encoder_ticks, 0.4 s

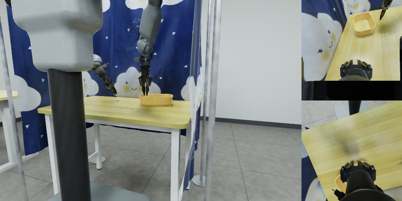R joints 49 72 -126 89 7 17 -32, 487 -159 92, 5 0 -100, 24 97 2, 20. L joints 6 -55 37 -60 -8 15 52, 620 153 68, 24 -46 -85, -97 -19 -18, 26. Camera -587 -595 265, 92 34 -18, 35 -94 -1
2602,2864,615,3062,2122,2238,1686,20,2112,1426,2474,1369,1957,2224,2640,26

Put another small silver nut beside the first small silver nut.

2583,2851,604,2976,1905,2389,1786,21,2105,1437,2469,1330,1952,2254,2646,27
